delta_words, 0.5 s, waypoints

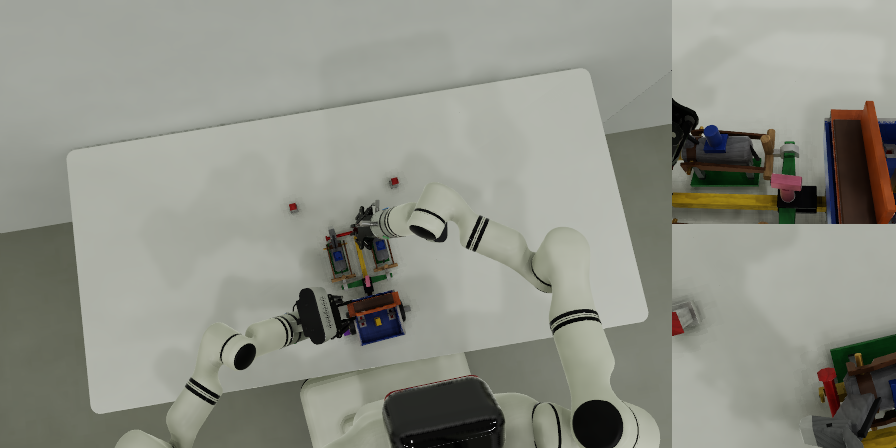R 32 1304 200, -36 93 6, -2 6 -100, 11. L 12 1290 28, 61 76 22, 25 8 -97, 28. Camera 1385, -1 99 16, 100 1 0

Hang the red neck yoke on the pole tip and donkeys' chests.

R left 3 down 5 near 1 tipnear 1 close 11 L left 1 down 1 away 4 tipnear 2 tipright 1 close 28
